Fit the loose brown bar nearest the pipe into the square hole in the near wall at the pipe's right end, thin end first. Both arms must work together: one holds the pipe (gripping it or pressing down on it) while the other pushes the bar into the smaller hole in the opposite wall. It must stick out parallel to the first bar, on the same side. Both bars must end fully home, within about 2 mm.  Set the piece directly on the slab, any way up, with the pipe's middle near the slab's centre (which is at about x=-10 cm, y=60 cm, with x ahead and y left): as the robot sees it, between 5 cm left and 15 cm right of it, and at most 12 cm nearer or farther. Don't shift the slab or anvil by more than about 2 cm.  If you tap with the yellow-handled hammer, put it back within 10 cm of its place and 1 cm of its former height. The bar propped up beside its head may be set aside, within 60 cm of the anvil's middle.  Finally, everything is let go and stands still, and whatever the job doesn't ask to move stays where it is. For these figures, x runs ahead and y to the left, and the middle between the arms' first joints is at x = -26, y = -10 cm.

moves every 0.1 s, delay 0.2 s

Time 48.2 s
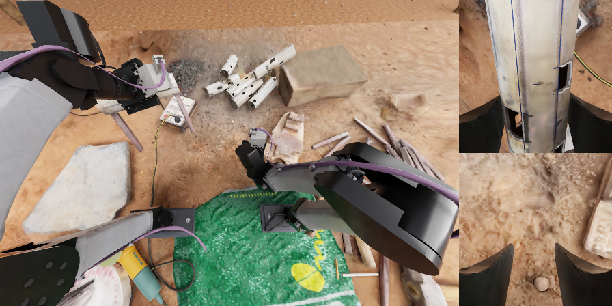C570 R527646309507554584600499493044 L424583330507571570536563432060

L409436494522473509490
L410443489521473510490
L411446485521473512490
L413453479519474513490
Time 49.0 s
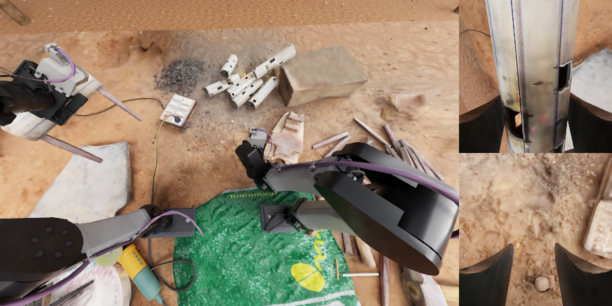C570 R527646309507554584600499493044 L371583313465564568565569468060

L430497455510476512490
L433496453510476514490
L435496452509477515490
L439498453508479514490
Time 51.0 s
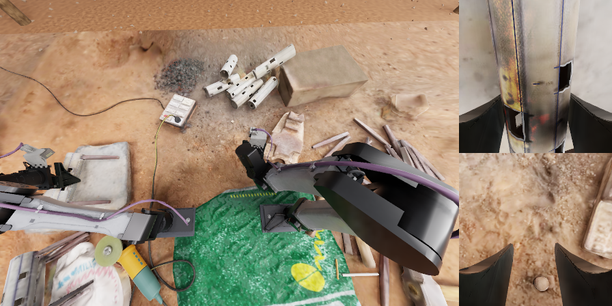C570 R527646309507554584600499493044 L326653271506589544599491504060

L495502504500502501490
L498507502499502501490
L501512499497502500490
L501509499497502500490
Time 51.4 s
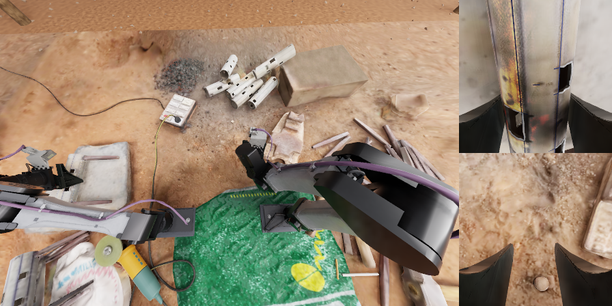C570 R527646309507554584600499493044 L326655271509589545599488504059

L500509499497502500490
L500509499497502500490
L500508499497502501490
L500508499498502501490
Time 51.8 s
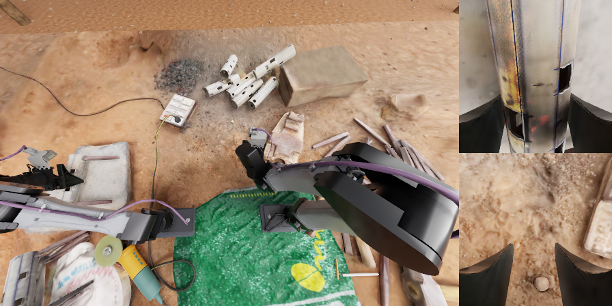C570 R527646309507554584600499493044 L326656271510589545599487504059

L501509499497502501490
L501508499498502501490
L501508499
L502508499497502500490
L502508499
L502505498499501500525
L501502498500500499525
L501502498500499499522
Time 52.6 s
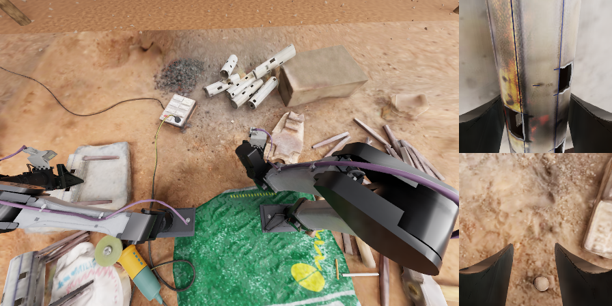C570 R527646309507554584600499493044 L326656271510589544599487504060

hold
L500497500
L501492499
L502478500501498500500
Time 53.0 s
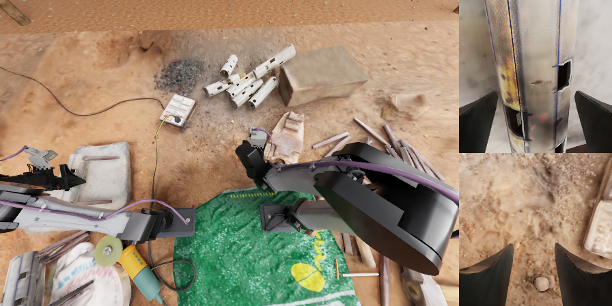C570 R527646309507554584600499493044 L326656271510589544599488503083

L502464501501498502500
L508441505501497508500
L514421508502497513500
L525407512502496515500
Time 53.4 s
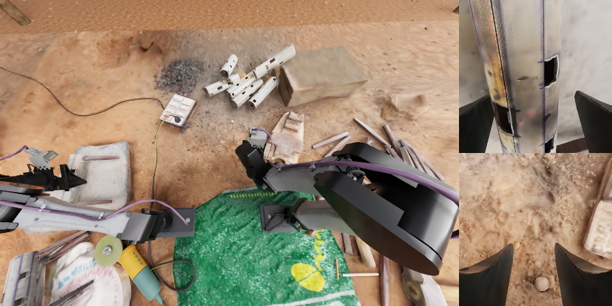C570 R527646309507554584600499493044 L328654270512590543599485503084

L535402517503496514500
L535412515502495514500
L535424510501494513500
L527445505501493509500
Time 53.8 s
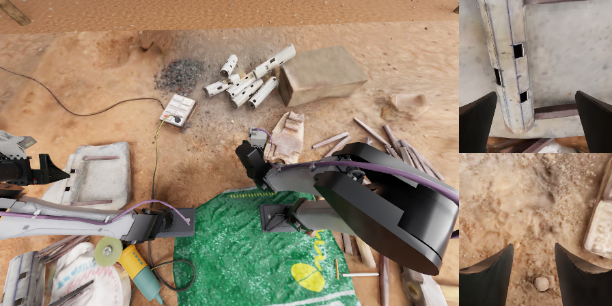C570 R527646309507554584600499493044 L336626273498590543600502502085

L520460503501493506500
L511480500500494502500
L508494499500495499500
L506499499500495498500
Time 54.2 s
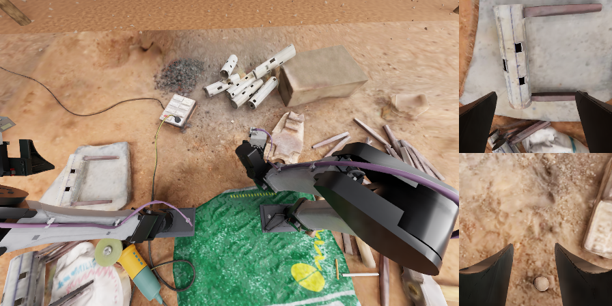C570 R527646309507554584600499493044 L344607276485589544599515503084

L505498500501496499500
L505497500501496499500
L505497501501497499500
L503495501
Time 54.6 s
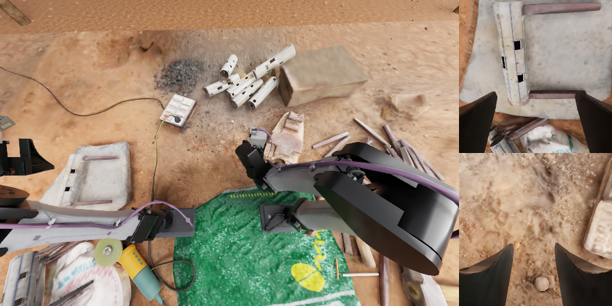C570 R527646309507554584600499493044 L345607276485589542599514505084

L502495501
L501497500
hold
hold
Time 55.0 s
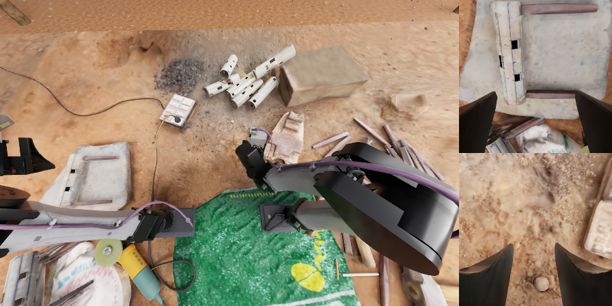C570 R527646309507554584600499493044 L346606276485589543599513507084

hold
hold
hold
hold
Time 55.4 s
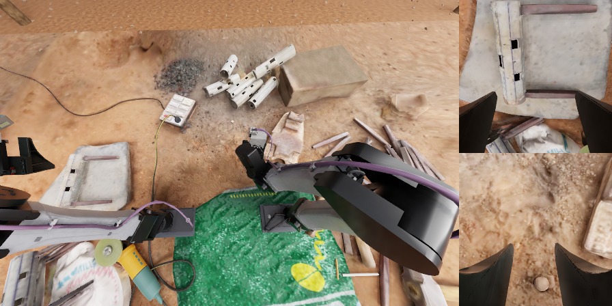C570 R527646309507554584600499493044 L346606276485589543599513508084

hold
hold
hold
hold
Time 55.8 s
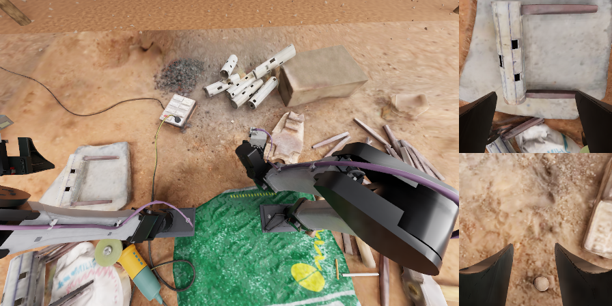C570 R527646309507554584600499493044 L346606276484589543599513508084

hold
hold
hold
hold
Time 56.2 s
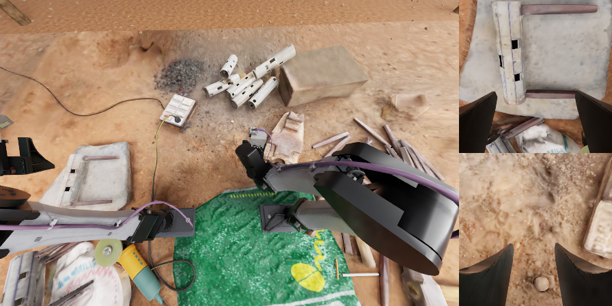C570 R527646309507554584600499493044 L346606276484589543599513508084

done
